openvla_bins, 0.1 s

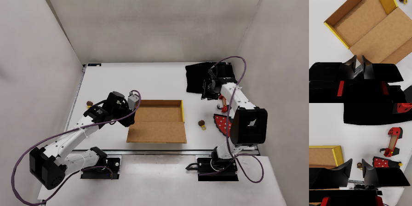R 298 -34 981, -6 6 100, 99 12 5, 30. L -123 87 883, 49 5 87, 75 50 -44, 20. Camera 946, -2 -54 -84

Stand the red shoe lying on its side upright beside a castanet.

139 125 129 135 132 126 88 130 123 129 126 128 121 76
